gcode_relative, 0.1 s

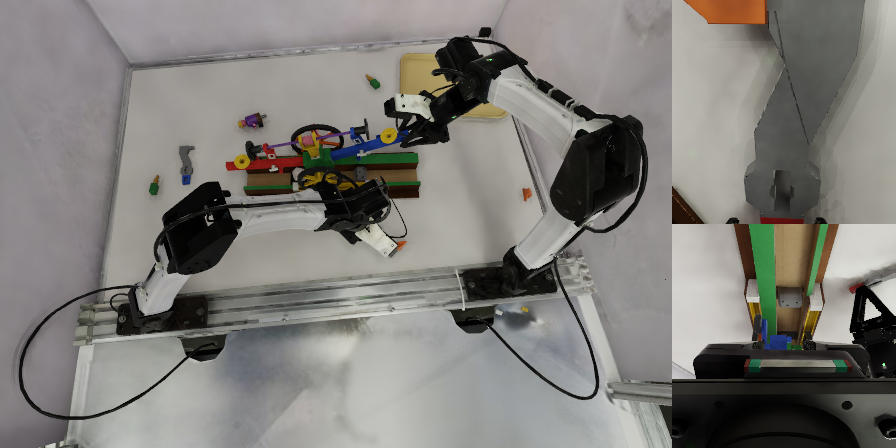R 318 -182 176, 2 61 -79, -100 4 1, 36. L 175 -92 24, 19 -37 -91, -56 72 -41, 32. Camera -145 5 885, 36 -2 -93, -9 -100 -2

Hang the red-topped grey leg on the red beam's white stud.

T1 G91 G1 X-0.4 Y0.2 Z-0.3 A0.2 B-0.1 C0.1 S37.0
T2 G91 G1 X-1.0 Y1.4 Z-2.5 A0.4 B0.0 C-0.1 S31.5
